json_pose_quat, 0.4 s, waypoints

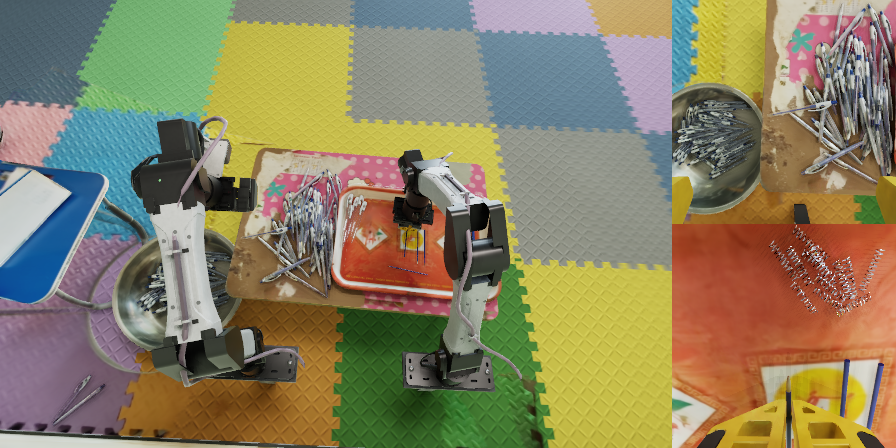R 366 -146 36, -3 0 -100, -13 -99 0, 2. L 273 274 317, 48 -1 -88, -1 -100 1, 94. Camera -132 35 984, 46 1 -89, 4 -100 1
{"right": {"position": [0.366, -0.146, 0.036], "rotation": [0.000, -0.998, 0.065, 0.014], "gripper": 0.002}, "left": {"position": [0.273, 0.274, 0.317], "rotation": [0.007, 0.969, -0.003, 0.248], "gripper": 0.094}}

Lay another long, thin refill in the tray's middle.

{"right": {"position": [0.365, -0.154, 0.022], "rotation": [0.004, -0.999, 0.040, 0.009], "gripper": 0.000}, "left": {"position": [0.274, 0.274, 0.317], "rotation": [0.006, 0.969, -0.004, 0.249]}}
